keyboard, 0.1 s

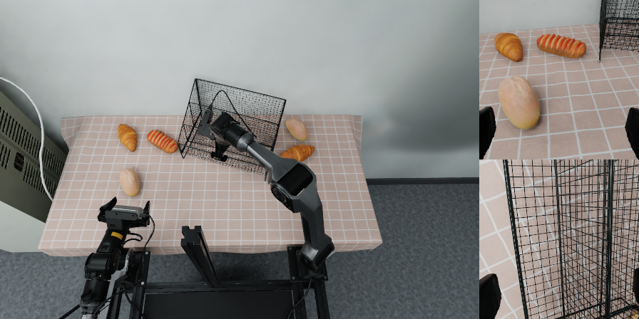R -37 845 555, -1 94 35, 29 -33 90, 100. L -328 859 333, 7 37 93, 99 5 -10, 100. Camera 1003, 2 87 50, 100 -2 0

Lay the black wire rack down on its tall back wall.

R> a2 f12 w1 k2
